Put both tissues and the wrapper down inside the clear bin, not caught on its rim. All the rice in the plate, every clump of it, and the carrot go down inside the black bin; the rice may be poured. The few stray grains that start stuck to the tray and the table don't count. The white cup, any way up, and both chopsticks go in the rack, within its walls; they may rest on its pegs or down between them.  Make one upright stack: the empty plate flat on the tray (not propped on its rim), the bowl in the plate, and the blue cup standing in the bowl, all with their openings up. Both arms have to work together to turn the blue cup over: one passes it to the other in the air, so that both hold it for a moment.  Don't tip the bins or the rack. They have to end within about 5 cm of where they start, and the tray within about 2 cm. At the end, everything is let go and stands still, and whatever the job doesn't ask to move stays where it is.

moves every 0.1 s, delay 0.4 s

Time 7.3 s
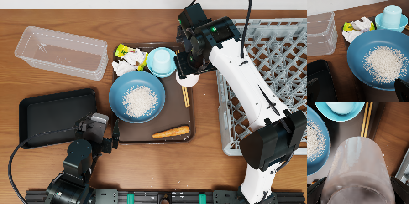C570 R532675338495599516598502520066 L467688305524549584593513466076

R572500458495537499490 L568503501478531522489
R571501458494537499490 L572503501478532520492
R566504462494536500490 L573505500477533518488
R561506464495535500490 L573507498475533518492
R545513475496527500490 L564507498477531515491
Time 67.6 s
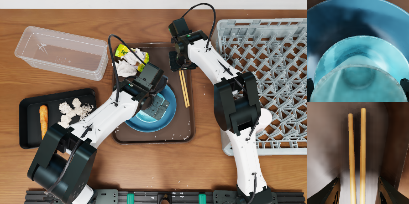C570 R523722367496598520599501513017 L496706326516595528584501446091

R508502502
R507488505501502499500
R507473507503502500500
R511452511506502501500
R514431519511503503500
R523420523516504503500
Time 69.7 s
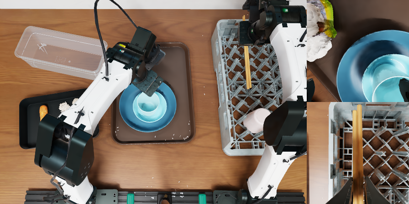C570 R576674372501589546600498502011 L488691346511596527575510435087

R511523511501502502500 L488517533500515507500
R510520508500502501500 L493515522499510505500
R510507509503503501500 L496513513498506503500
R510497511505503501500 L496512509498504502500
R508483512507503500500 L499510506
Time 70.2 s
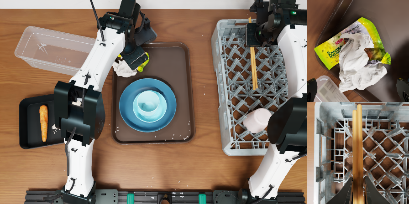C570 R579685370499593538600500503011 L479697370506596527556519419084

R505475514509503500500 L503508504499502500500
R505474514509503500500 L503508504
R506474514509503500500 L502508504
R508474514509503500500 L502508504
R508474514509503500500 L502508504
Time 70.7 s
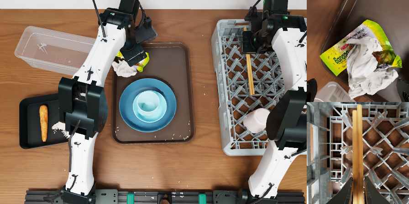C570 R579690369499594535600500504011 L479698371506596526552519417084

R507474514509503500500 L503508504
R508474514509503500500 L502508504
R506476513509503500500 L502506502
R504481510507503500500 L502503502
R504486505505502501500 L502499502
R504488503504502501500 L501499500
R503491502503501500500
R502491501
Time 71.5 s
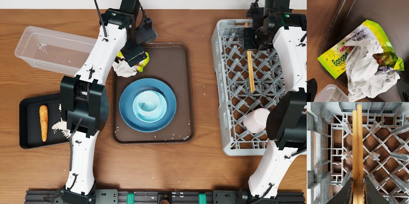C570 R579686372499592540600500503011 L479700372506597525552518416084

R500492501
R500492500
R500494500
R500497500
hold
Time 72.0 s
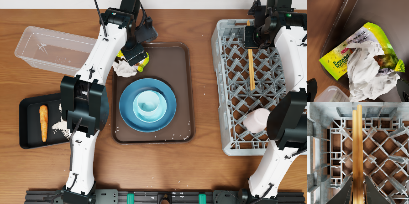C570 R580685373500591541600500501011 L480700372506597525551518416084

hold
hold
hold
hold
hold
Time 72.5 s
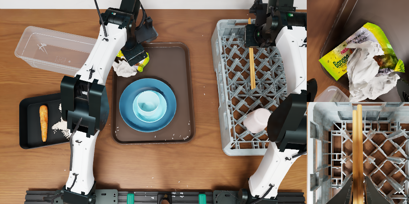C570 R580683373500590543600500501011 L480700372506597525551518416084

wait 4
R500506499
R500510499
R500519497
R499528492497500500500
R499539490495500501500 L500511499499500501500
R499545489495500500500 L500524498496500501500
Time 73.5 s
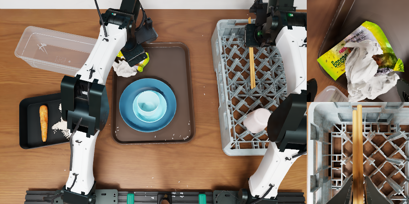C570 R580683375500589545600499501011 L480701371506597524551518416084

R499549489494500500500 L500533498494500502500
R498555487493500500500 L501541500493500502500
R498552488493500500500 L502542502493500502500
R498553486492499500500 L502535503494500502500
R498547487491499500500 L502522505497500501500
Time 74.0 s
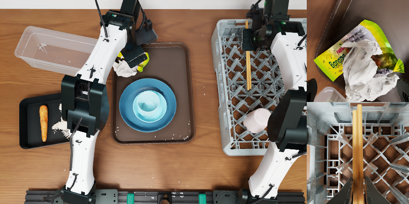C570 R580693375500589546600500501011 L480703371506597523551517416084

R498545486491499500500 L502512506499499501500
R499534488492500501500 L502504505
R499524490493500501500 L501501504
R499522490493500501512 L500502504500499500460
R499522490494500500512 L500502504500499500460
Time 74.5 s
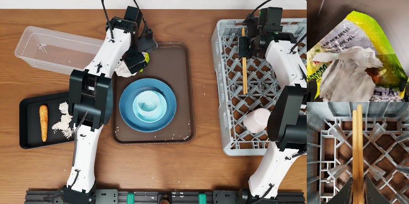C570 R580702375500588548600500501011 L479716370504599515551511415084

R499522490494500500507 L501502504500499500460
R499522490493500500500 L502502504500500500460
R499522490493500500500 L501502504500500500460
R499522490494500500500 L501502503500500500460
R499521491494500500500 L501503501500500501460
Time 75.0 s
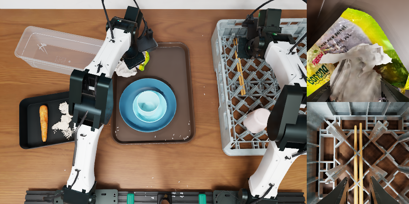C570 R580702375500588548600500501022 L479716370504599515551511415043

R499520492494500500500 L501492501502500500490
R500514494496500500500 L500481501505499499490
R500495498 L498458504510499498490
R500482499500500500500 L498436505514499497490
R500467499 L490423508519499495490
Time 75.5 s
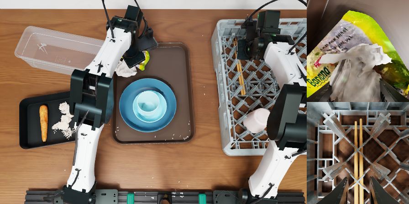C570 R580705374499589545600500501022 L480716371504599515551511415043

R499453499 L482421509522500494490
R497449492507501500512 L468439505517492496490
R496447488513502499512 L456457502510484497490
R492444474518502499523 L444474501506479498490
R488448462519502499517 L434481501506477498490
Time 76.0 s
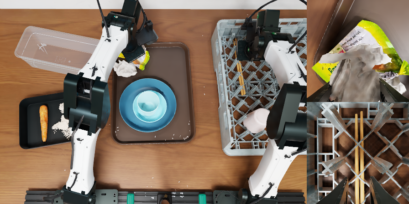C570 R580704371499592538600501501022 L479699374508595531552523418043

R488452450518502500524 L423482501506476498490
R487453445519503500517 L418480501507476498490
R487455446518502500521 L417478504508476498490
R488457449518502500514 L419478507509477498490
R490464459515502500515 L421481505508478497490
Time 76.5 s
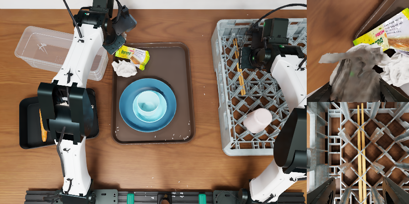C570 R578690354500585552600501499063 L454691377503591540573526436043

R491470466513502500509 L422482505507478497490
R493477477510502500507 L430488507508478498490
R495482484507502500500 L438499507507478498490
R498484494506501499500 L455519502500482497490
R501485500505501499500 L465529499495487497490
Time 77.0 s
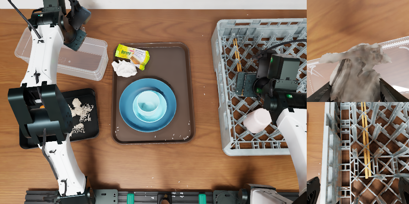C570 R575681335501576564600501497088 L424687379493589546588527461043

R500486502505500499500 L476538498493492498490
R500486502505500499500 L483544499492496498490
R500486502505500499500 L489545499493498499490
R500486502505500499500 L492544500493498499490
R500486502505500499500 L493536499494499499490
